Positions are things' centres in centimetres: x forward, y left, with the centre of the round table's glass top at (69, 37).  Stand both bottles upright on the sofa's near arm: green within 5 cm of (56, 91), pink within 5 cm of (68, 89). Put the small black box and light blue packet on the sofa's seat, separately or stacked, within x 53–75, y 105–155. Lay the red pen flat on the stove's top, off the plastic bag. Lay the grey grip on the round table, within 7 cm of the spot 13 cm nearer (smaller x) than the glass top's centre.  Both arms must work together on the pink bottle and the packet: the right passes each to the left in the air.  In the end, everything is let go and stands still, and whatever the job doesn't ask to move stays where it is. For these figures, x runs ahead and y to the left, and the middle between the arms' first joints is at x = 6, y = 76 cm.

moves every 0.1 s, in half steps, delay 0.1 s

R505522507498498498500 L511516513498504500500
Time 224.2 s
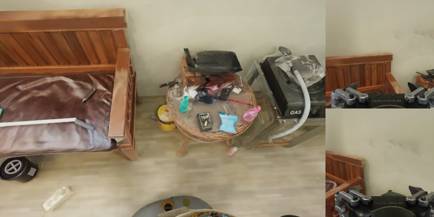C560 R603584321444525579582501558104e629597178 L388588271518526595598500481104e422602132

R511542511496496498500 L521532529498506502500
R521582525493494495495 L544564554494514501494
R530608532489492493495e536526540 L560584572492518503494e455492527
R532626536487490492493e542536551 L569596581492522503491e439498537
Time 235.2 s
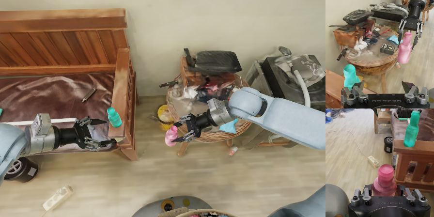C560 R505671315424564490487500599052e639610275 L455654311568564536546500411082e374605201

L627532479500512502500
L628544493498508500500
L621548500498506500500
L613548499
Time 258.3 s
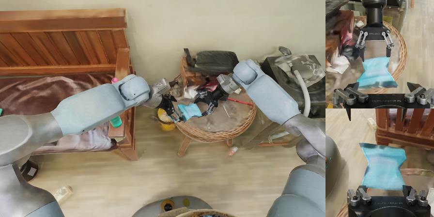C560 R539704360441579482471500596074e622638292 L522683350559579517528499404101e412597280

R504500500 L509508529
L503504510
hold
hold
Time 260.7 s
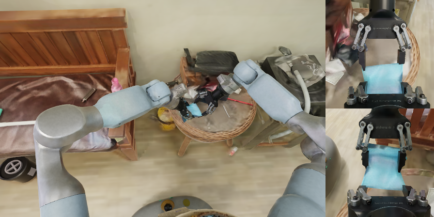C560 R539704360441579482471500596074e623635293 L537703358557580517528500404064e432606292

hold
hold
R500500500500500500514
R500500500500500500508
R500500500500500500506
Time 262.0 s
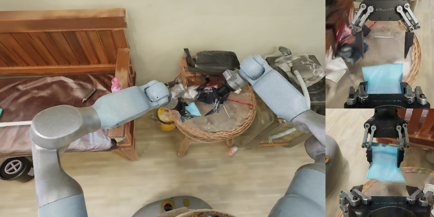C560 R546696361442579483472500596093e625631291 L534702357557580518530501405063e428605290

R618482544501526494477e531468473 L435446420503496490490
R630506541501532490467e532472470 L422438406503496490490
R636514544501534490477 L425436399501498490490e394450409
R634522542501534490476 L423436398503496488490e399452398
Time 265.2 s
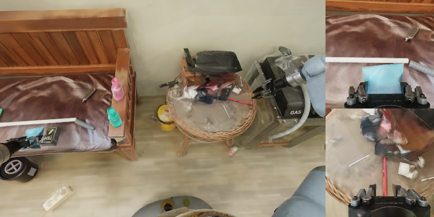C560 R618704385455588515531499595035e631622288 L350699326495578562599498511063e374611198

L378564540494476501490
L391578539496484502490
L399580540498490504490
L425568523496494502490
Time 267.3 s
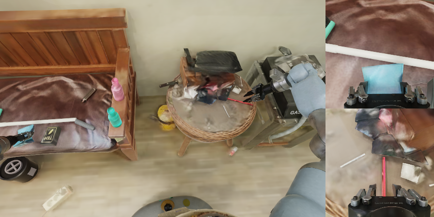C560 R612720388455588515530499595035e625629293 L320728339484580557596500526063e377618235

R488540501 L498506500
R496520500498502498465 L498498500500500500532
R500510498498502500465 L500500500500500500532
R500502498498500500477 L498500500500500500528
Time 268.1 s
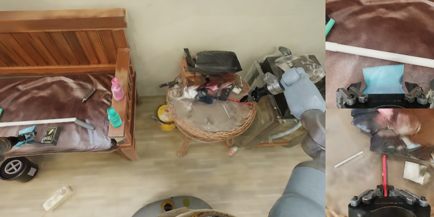C560 R610726389455588515532500595007e621632295 L319729338484580557596500527093e378619236

hold
hold
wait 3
R500480498 L503480490
R500460498 L506462481
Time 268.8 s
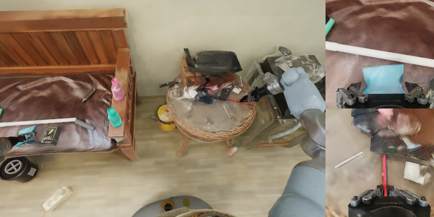C560 R610726389456588515532500595007e622631295 L320728338485581557596500526093e377618234

R500418502 L512432467
R498390504 L525416461
R509372509504510500494 L551426476506498501500
R523374509504522500494 L575446495510496501500
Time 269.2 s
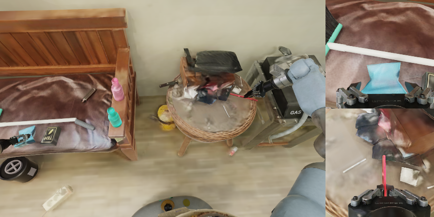C560 R611707389457589516535501594007e629624289 L322714330481580557596502529093e374611219

R543396507504536502494 L618470510512494501492
R551418510502544502494 L637478520514492502492
R561444509502548500494 L658490523514494502489
R561454513504550500494 L655492520514492504494
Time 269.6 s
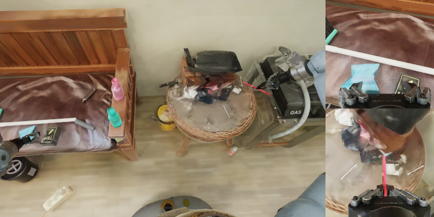C560 R622692390463589527559500581008e636617281 L341709331475574562594502535086e373610208

R566466508502550502494 L653502516514492504494
R566470508502550502494 L653508514514492502500
R570478506500552500494 L653516514512492503500
R572482504500552500494 L650522512510492503500
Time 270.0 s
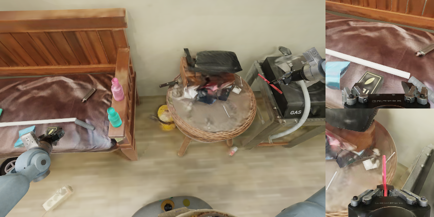C560 R636686392475588540585500553008e641614273 L368708335467566568590501543080e373611211

R580490503500552500494 L644524509510492503500
R602490504500562498494e483376506 L632524507510492503500
R631502501500566498494e480402514 L602522506506494503500
R653514498498568496494e480430518 L570516502504496502500
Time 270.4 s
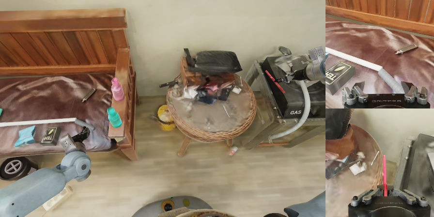C560 R644686395485588545596502527008e640602273 L396712338459559570587500550079e376615230

R644522495499550494494e479460524 L530508502
R591526495499520494494 L514506500
R528514503
R510504503
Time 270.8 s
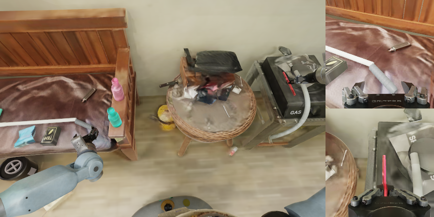C560 R663690395497588546600500506008e637596277 L400713338458558570586500551079e378617236

R504498504
R500496504
R500496502
R500496502
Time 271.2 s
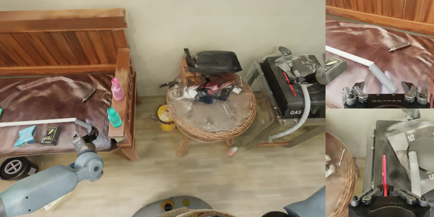C560 R664690395498589546600500505008e637596278 L400713338458558570586500551079e378617236

hold
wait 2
R505520495 L497514508
R509540489 L494530515498502500500
R510550485 L484550534
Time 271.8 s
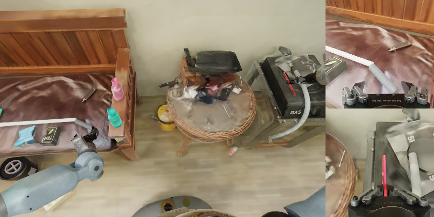C560 R664692395497588547600500505008e637596278 L400715339458558570586500551079e378618238

R507544491 L472558549
R504522498 L466554552
R504508498 L462546548e521508545
Re491486511 L469532539e519500541
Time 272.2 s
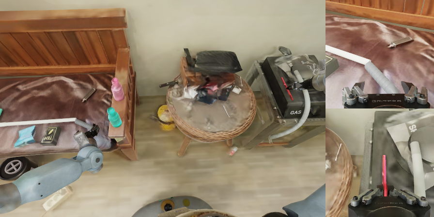C560 R665699393497588547600500505008e637599279 L396725348459558570587500550079e381622244

Re488484513 L476520531
R502500500498500498522 L486510516502500500460
R502500500500500500522 L496506504500500500460
R502500500500500500518 L498502498500500500460
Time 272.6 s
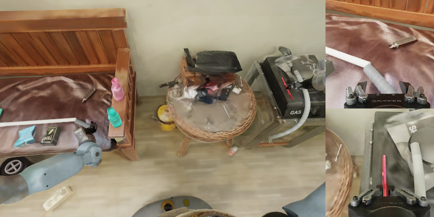C560 R665699394497588547600500505017e635597280 L392729353459558571586500550061e384622249

R504500498500500500505 L498502498500500500460
L498502498500500500461
L498502498498500500473
L500502498498500500476
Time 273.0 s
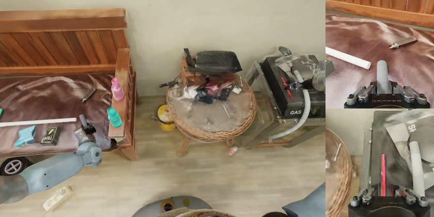C560 R666699393497588547600500505028e635597280 L392729353459558571586500550025e384622249

L500502498500500500476
L500502498500500500476
hold
hold
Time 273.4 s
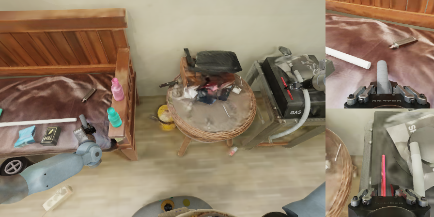C560 R665699394497588547600500505028e636597279 L392729353459558571586500550025e383622249

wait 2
R499482490 L500480496
R500464482 L501456494
R500434468 L507410493502502500490
R497410457 L513378491504506500490
R492394463 L530368471504518498490
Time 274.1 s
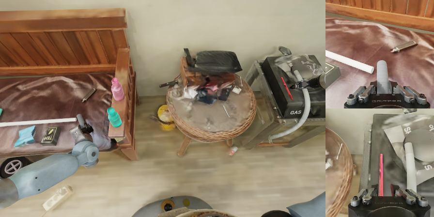C560 R667689388498589546600499505028e639593272 L392719350459559570587502550025e380617242

R488392468 L544374451502528498490
R497418471 L559394426502538498490
R501450478 L572406418504548498490
R498486486 L574422404502552496490
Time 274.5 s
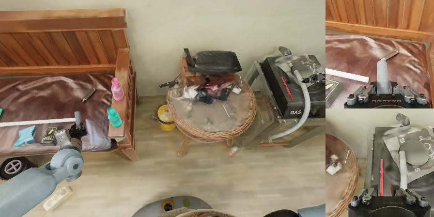C560 R666670383498588548600500505028e640582263 L400697339476559577596502528025e375609216

R497496494 L574422404502552496490
R496504496 L572422406504550498490
R496504498 L571418410506550499490
R496504500 L576420416504552498490
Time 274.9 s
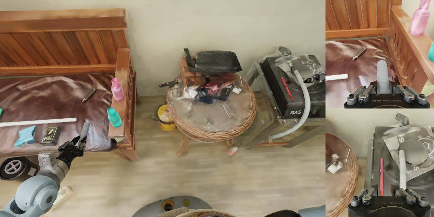C560 R667669381498588547600500505028e639580262 L415685318508560580599500489025e380617177

R496504500 L581424425504552500490e548508417
R498504498 L597434443506550501490e521484462
L612450453504548500490
L628464477502542500490
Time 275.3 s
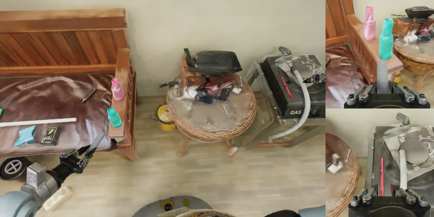C560 R666669381497588547600500505028e639580262 L434672303538558572589499454025e387620163

L633474498502538502490
L639486516504534502490
L636496528504528502490
L637506534502524500490
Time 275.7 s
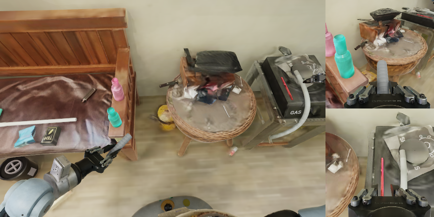C560 R666669381497588547600500505028e639580262 L464669304555558560574500432025e379615183

L634512538502522500490
L628522543500518500490
L623528551500516500490
L618534556502512500490e526506686
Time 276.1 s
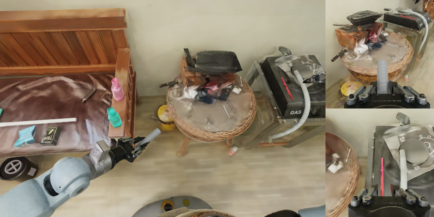C560 R666669381497588547600500505028e639580262 L487672311562558553565500424025e374608214

L616536562502508500490e544524674
L615538564
L613540570502504500490
L612542572
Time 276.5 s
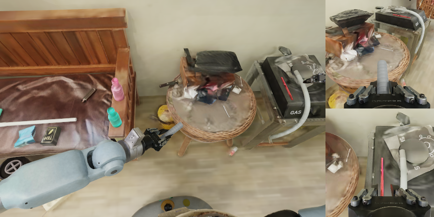C560 R666669381497588547600500505028e639580262 L510681323564559549561500421025e384611249

L610542573502502498490
L610542571
L610542575502502498490
L612540576
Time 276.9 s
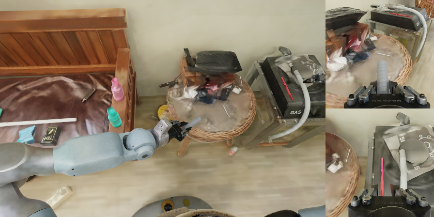C560 R666669381497588547600500505028e639580262 L533690335565559548559500419025e402619273

L610540577502502500490
L606550573
L600558574
L587572567
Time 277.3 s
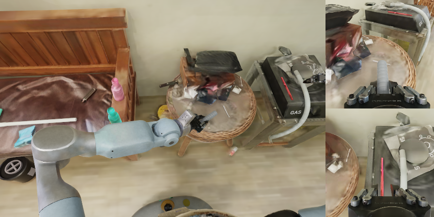C560 R666669381497588547600500505028e639580262 L555700348566559546557500418025e424627287

L573580563502500498490
L547566548e575528515
L526548535e553514510
L512518521
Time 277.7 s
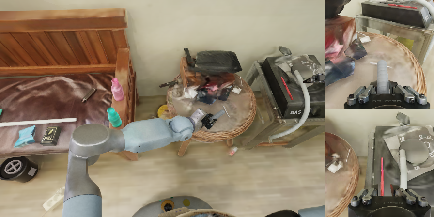C560 R666669381497588547600500505028e639580262 L569716358567558546557500418025e441634292

L505504511
L503494506
L504494502
L506492503
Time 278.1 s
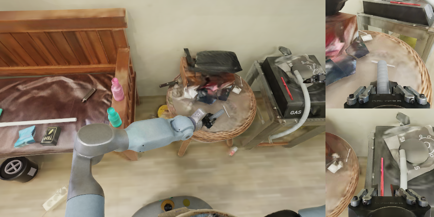C560 R666669381497588547600500505028e639580262 L569717359566558547557501418025e443635292

L506492503
L504494502
L502496502
hold
hold
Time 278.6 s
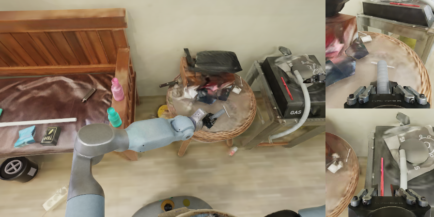C560 R666669381497588547600500505028e639580262 L569716359567558547557501418025e444635292

hold
L500510500
L500522500
L500534498
L500536498
L500532498
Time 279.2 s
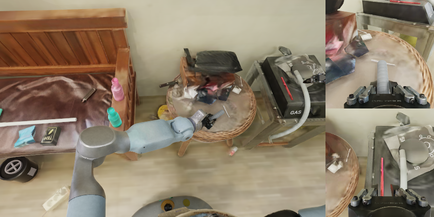C560 R666669381497588547600500505028e639580262 L569720359567558547557501418025e444639291

L500530498
L500518498498500500530
L500508498498498500530
L498504498498500500526
